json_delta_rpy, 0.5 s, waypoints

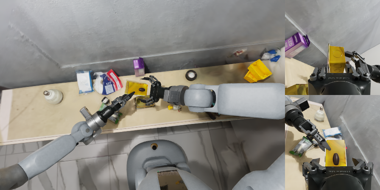R 447 62 203, 41 69 -60, 91 -25 33, 90. L 438 101 191, 55 -83 3, -41 -25 88, 46. Camera 228 54 906, 26 0 -97, -12 -99 -3

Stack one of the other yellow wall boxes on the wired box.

{"right": {"position": {"x": 4.0, "y": 7.9, "z": -6.9}, "rotation": {"roll": 0.2, "pitch": 0.5, "yaw": 0.0}, "grip": 0.18}, "left": {"position": {"x": 1.2, "y": 1.1, "z": -0.5}, "rotation": {"roll": 0.1, "pitch": 0.1, "yaw": 0.2}, "grip": 0.02}}
